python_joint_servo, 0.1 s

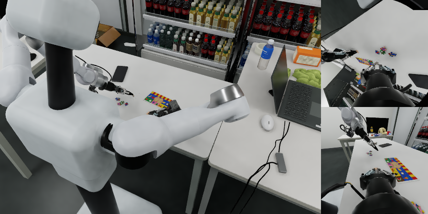R joints 26 54 -114 88 77 24 -13, 471 5 9, 21 84 -49, 97 -24 0, 10. L joints -48 -46 129 -104 50 16 -6, 526 159 43, 57 -53 -62, 35 85 -40, 18. Camera -308 -466 978, 62 32 -71, 46 -89 0
right.servo_j([0.452, 0.946, -1.983, 1.529, 1.341, 0.413, -0.234])
right.gripper.move(0.010)
left.servo_j([-0.846, -0.795, 2.257, -1.820, 0.872, 0.272, -0.099])
left.gripper.move(0.018)

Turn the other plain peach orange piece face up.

left.servo_j([-0.871, -0.853, 2.323, -1.827, 1.151, 0.344, -0.032])
left.gripper.move(0.015)
